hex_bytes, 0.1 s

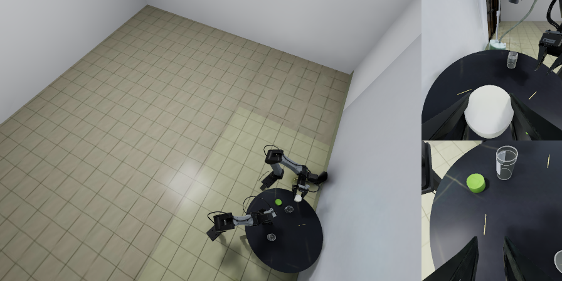R 429 1567 196, 61 73 30, 41 3 -91, 34. L 641 1472 294, -28 30 -91, -95 4 30, 48. Camera 2056, 0 88 47, 100 0 0

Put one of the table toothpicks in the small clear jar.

7E27B785D7E47B080BA8D8008008008008008009F6
